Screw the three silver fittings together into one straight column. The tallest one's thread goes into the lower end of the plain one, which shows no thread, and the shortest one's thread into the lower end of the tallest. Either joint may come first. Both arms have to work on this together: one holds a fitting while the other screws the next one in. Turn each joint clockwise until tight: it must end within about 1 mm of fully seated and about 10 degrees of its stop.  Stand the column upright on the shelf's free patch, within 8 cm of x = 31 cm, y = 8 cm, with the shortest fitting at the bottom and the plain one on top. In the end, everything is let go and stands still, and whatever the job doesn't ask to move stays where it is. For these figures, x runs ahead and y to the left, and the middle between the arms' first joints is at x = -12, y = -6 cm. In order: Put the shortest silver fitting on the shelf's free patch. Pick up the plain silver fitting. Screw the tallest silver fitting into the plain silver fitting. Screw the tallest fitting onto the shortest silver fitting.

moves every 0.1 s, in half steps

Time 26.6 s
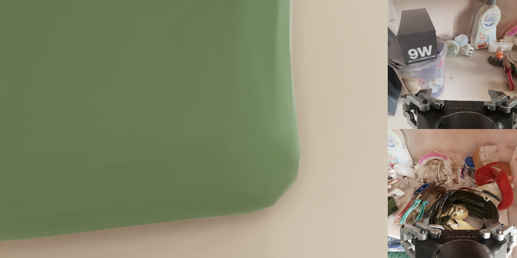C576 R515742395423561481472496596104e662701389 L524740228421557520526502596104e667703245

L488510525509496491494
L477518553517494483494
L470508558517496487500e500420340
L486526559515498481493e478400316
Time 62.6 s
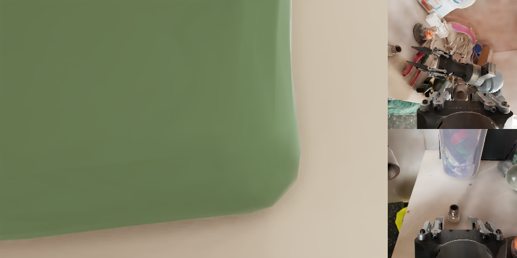C576 R490774273496557418400497503046e567732385 L514731278450541576494410544026e608646174

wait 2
R501514484
R502526472
R504522474
R501518480e482494503
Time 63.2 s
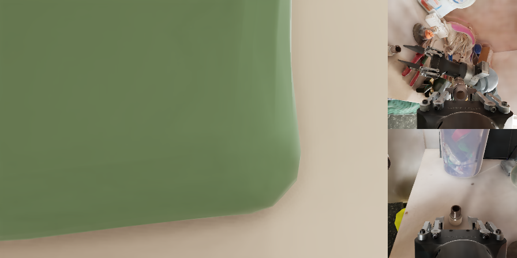C576 R490777268496557418400497504046e567732382 L514731278450541576494410544026e608646174

R497516482e478490507
R501518486
R501512490
R501508488
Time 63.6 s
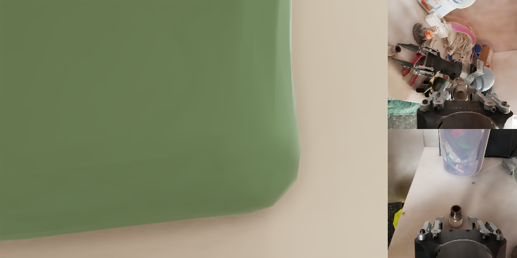C576 R490780265496557418400497503046e565731383 L514731278450541576494410544026e608646174

R499508490e482492505
R501508490e479490509
R500510494
R500506494
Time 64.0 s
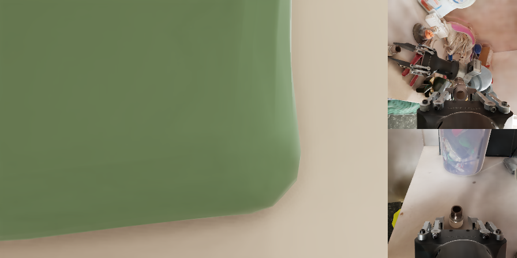C576 R490782264496557418400497503046e563730384 L514731278450541576494410544026e608646174

R498504494
R499504492e484492505
R498502494500498500460e484492507
R500502502502498500460
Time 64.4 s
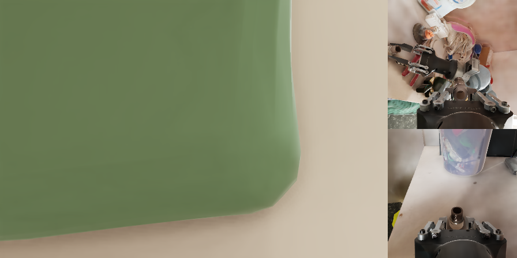C576 R490782262496557418400498503031e561729384 L514731278450541576494410544026e608646174

R498500502500500500466
R500500500500500500476
R500500500500500500476
R500500502500500500476
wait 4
R495474516503498512490
R492450532506494524490
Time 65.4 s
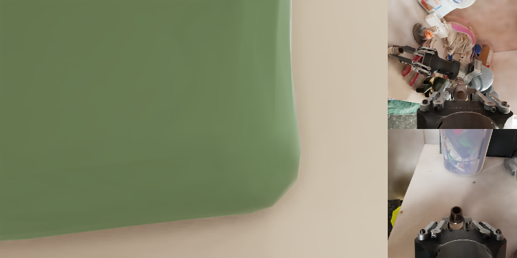C576 R490780265494559419400492502026e561729387 L514731278450541576494410544026e608646174

R492448526505494522490
R492452526508498525490
R488454535512500533490
R489454541514502535490
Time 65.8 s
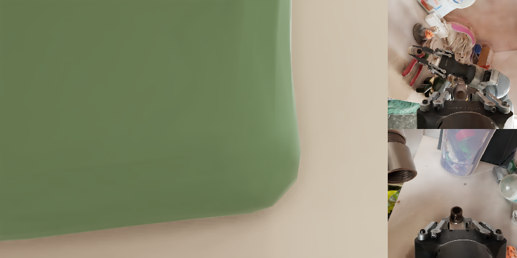C576 R486771274482563424404472500026e563726396 L514731278450541576494410544026e608646174

R491460542514504533490
R491464540514504533490
R491466542516506533490
R491468542516508531490
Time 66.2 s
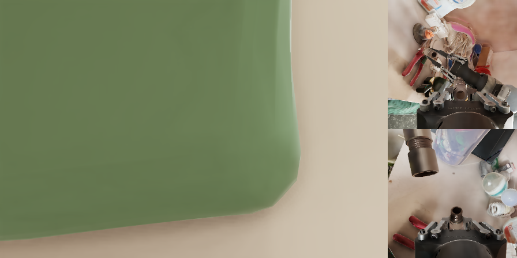C576 R483765284463565434414450500026e567723406 L514731278450541576494410544026e608646174

R493470542514508531490
R491472546516510531490
R493476548516510531490
R491474546514512531490e547506513 L484506525500492500490
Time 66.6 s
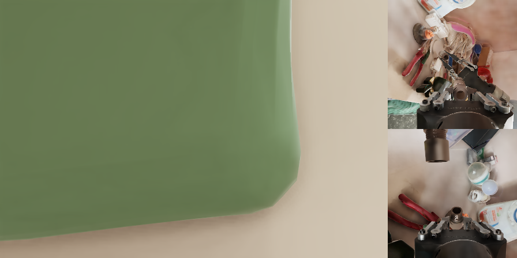C576 R479760295442561446428431498026e572721412 L512731278449541575494411544026e607647174

R493478550516514527490e556512504 L469510548500486498490
R493476554514516525490 L470510568502486498490
R488472559514518527490 L468510566502484500490
R492478560511520521490e558512498 L474512558502488498490
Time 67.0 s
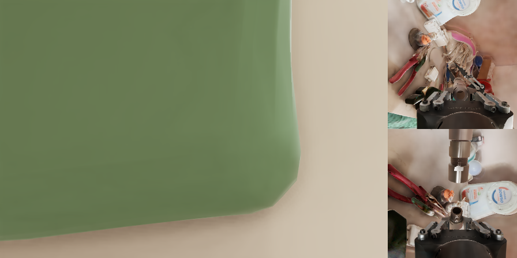C576 R476756306426554460441419498026e580722414 L505733288441541569489411543026e598656173

R499482548505518512490e563520484 L481512549502492498490
R499486544504516506490 L482510535500492500490
R496488534504512506490 L488508525500494500490
R497492514502506504490e538518476 L491508521500494498490
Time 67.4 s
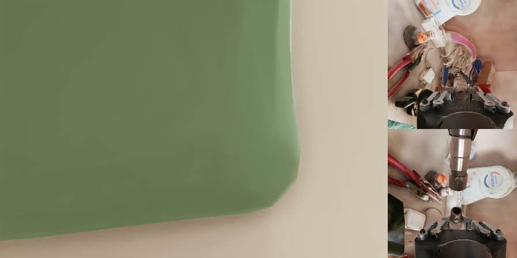C576 R475753315419550471448415500026e589724413 L500735296436541565486410542026e590665175

R500498504e544524465 L489510519
L491508519500496500490
L489508511
R498496500e530516470 L493508512500498500490
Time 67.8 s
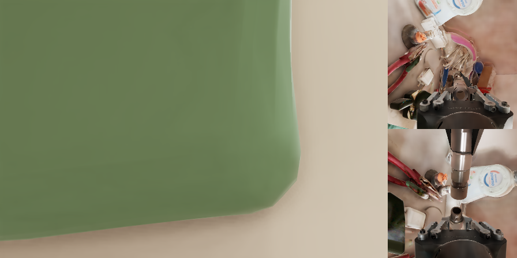C576 R475753316418550471448415500026e594727408 L498736299435541564484410541026e586669176

Re541520460 L494508508e496522506
L495508508500496500490e496522506
L494506508
Re539516458 L495506512
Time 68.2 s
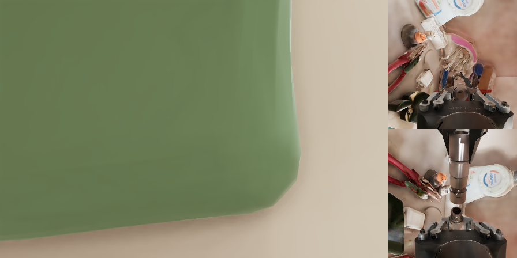C576 R475752316418550471448415501026e598729404 L497738300433540563483410540026e585673177

Re550522445 L496504506
R504504502
R500502504
hold
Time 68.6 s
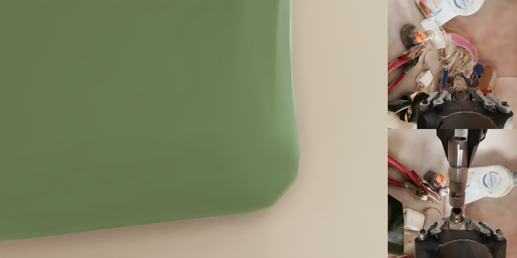C576 R475752315418550471448415501026e602731400 L496738301433540563483410540026e584673178

hold
hold
hold
hold
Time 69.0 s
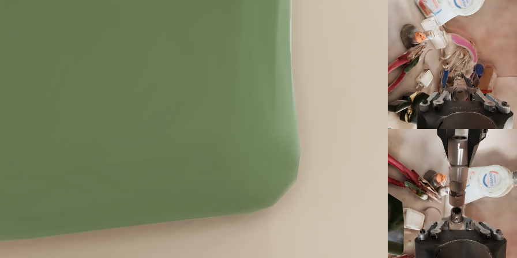C576 R475752316418550471448415501026e603731398 L496738301433541562483410541026e584673178

hold
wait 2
L490506507
L481510513500498500490
L479510511
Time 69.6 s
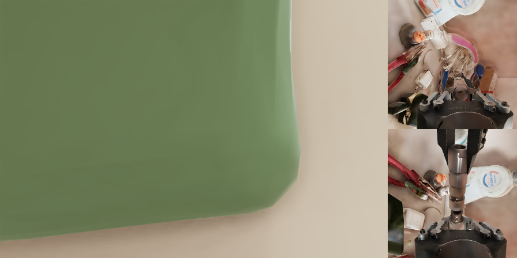C576 R476752316418550471448415501026e603731398 L494739303433541562483410541026e582676179

L483508509
L488506507
L490502505
L492502505
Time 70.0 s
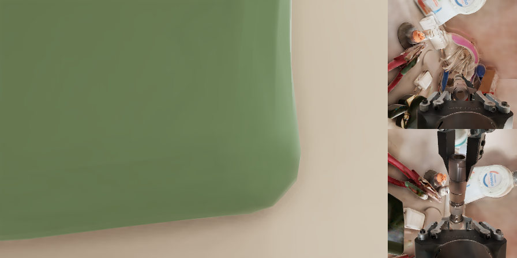C576 R476752316418550471448415501026e603731398 L492741304433541562483410541026e580678180

L490502505
L494502506
L494502504
L494502504
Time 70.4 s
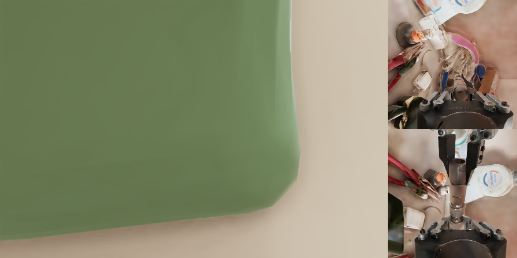C576 R475753316418550472448415501026e603731398 L491741305433541562483410541026e578679181

L496500502474516526490
L496500502449534551490
R502498496 L498500500442538554490
R502500496 L498500500442538554490e496496500
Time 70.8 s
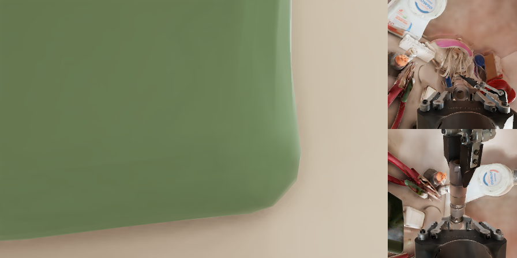C576 R475753316418550472448415501026e603731398 L492741306434539564525432569026e576678181

R502500496 L498500500442538554490e500498500
L498502500444536555490
L498502498468520530490
L498502498492504505490
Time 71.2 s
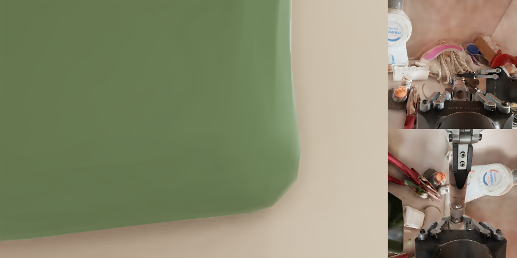C576 R475753316418550472448415501026e603731398 L492742307435540565555466576026e575677181

L496502498
L498502498
hold
L496502498
L496502498
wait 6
L498502498472518526490
L498502498447534553490
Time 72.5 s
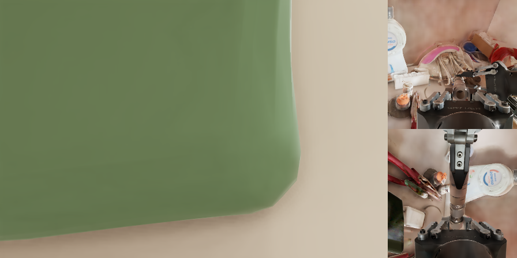C576 R475753316418550472448415501026e603731398 L492742307436540566566486574026e574676181

L496502498438538558490
L496502500438540558490
L496500500438540558490e496496500
L496502498438538558490e498498500
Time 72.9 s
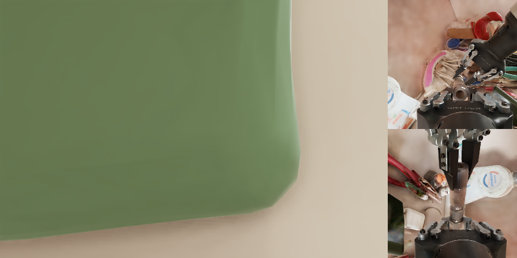C576 R476752315418550471448415501026e603731398 L493743307438542566578541547026e572675181

R498500504 L496500498440538560490
L498500498438540560490
L496502498438538558490
L494500498438538558490
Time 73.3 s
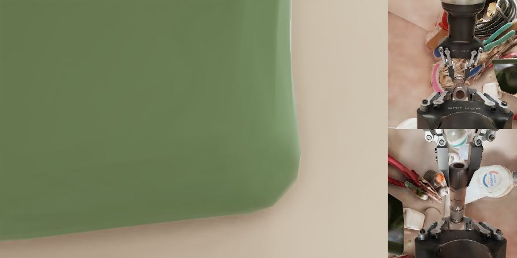C576 R475752316418550471448415501026e603731398 L492744306438545564550586489026e569672181

L494500498438540560490
L494500498438540560490e490490501
L494500496466520534490e500500500
L492498494494502508490
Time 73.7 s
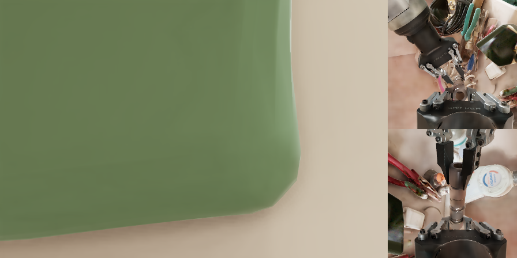C576 R475752316418550472448415501026e603731398 L492745306438546563516587453026e567669182

L494498496
L494498496
L494498496
L494498496
L494498496
L494498496
L494498496
L496498496
L496498496
L496500496
L496500498
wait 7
L498500498500498500525
L498500498500498500525
L500500500500500500521
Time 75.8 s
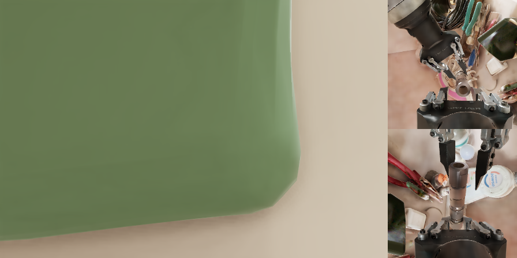C576 R476753315419551471447415501026e603731398 L490744304436545562515587453046e567669182

R498496502 L512504507500502498507
R498496502 L510504507
R498496502 L508504505
R498498502 L506504502
